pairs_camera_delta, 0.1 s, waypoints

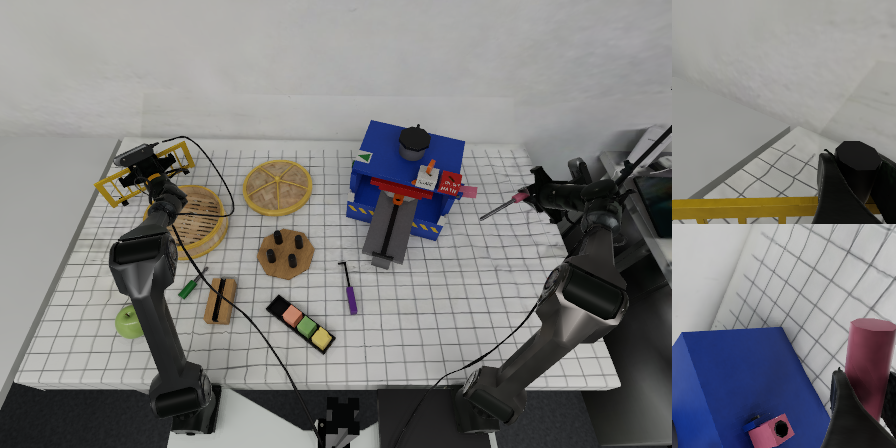R 483 -77 915, -17 -13 98, 47 86 20, 20. L -534 -182 975, -64 -57 52, 77 -52 37, 22. Camera 910, 2 -55 -84

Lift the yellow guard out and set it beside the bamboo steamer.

R: position x=+0 y=+1 z=+0 rotation rx=+0.3 ry=+0.0 rz=-0.1 grip=-20 | L: position x=-57 y=+14 z=+39 rotation rx=+2.2 ry=-3.7 rz=-2.5 grip=-22
